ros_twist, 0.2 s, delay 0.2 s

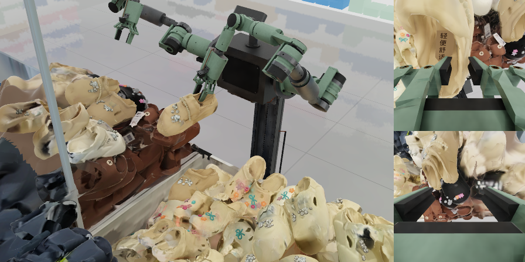R 284 -520 1427, 55 4 -84, -3 -100 -6, 75. L 337 18 1366, 31 -24 -92, -26 -95 16, 30. Camera 1489 1050 2248, -61 -55 -56, -67 74 0

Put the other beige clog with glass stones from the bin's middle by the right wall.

right_twist: {linear: {x: 0.000, y: 0.000, z: 0.000}, angular: {x: 0.00, y: 0.00, z: 0.00}}
right_gripper: {position: 0.075}
left_twist: {linear: {x: 0.108, y: 0.043, z: -0.410}, angular: {x: 0.12, y: 0.07, z: 0.55}}
left_gripper: {position: 0.000}
